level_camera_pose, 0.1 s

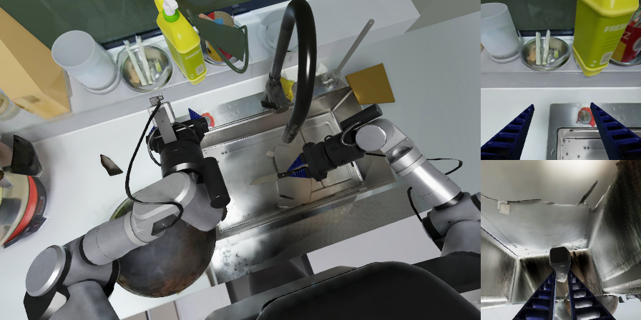R 172 776 134, -56 80 -20, 24 -7 -97, 17. L -170 561 245, -30 47 83, 94 0 34, 80. Camera 937, 0 97 22, 100 0 0
R543694283444580480524493403017 L458640311470547583594500534080

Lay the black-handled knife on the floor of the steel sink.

R539702285444580479526493404000 L463638315469542585594500534091
